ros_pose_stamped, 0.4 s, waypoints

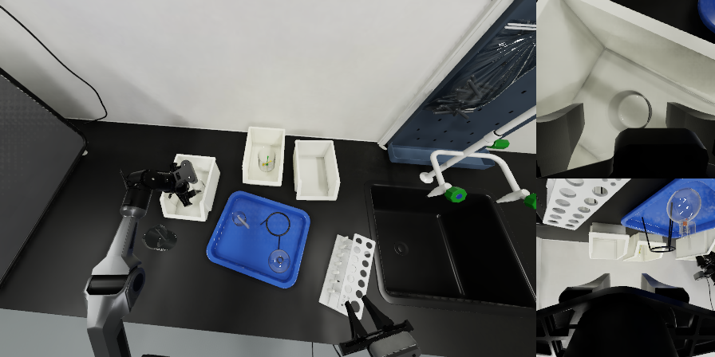R 237 -230 219, 86 29 -42, -32 95 0, 39. L 585 298 85, 42 -33 -85, -85 -48 -23, 73. Camera 280 -5 776, 45 2 -89, 7 -100 1
right_pose: {position: {x: 0.2368, y: -0.2301, z: 0.2190}, orientation: {x: -0.137, y: 0.830, z: 0.089, w: 0.533}}
right_gripper: {position: 0.0389}
left_pose: {position: {x: 0.5850, y: 0.2976, z: 0.0853}, orientation: {x: 0.817, y: -0.507, z: 0.273, w: 0.030}}
left_gripper: {position: 0.0726}

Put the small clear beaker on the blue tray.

right_pose: {position: {x: 0.2369, y: -0.2302, z: 0.2190}, orientation: {x: -0.137, y: 0.830, z: 0.088, w: 0.534}}
right_gripper: {position: 0.0394}
left_pose: {position: {x: 0.5956, y: 0.2949, z: 0.0490}, orientation: {x: 0.816, y: -0.508, z: 0.275, w: 0.031}}
left_gripper: {position: 0.0730}
